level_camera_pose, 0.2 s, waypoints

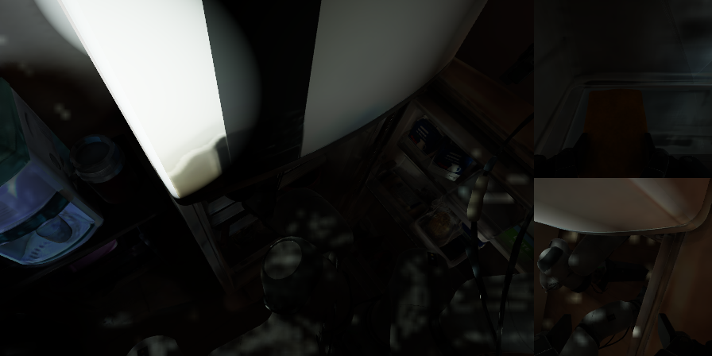R 405 407 415, -56 75 -34, 48 63 61, 89. L -229 879 623, -48 48 73, 84 0 55, 61. Camera 906, 0 87 49, 100 0 0
R601602354444575466548563561089 L443720406452548573584500555061

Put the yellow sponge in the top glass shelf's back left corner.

L441722406452550572583500556089
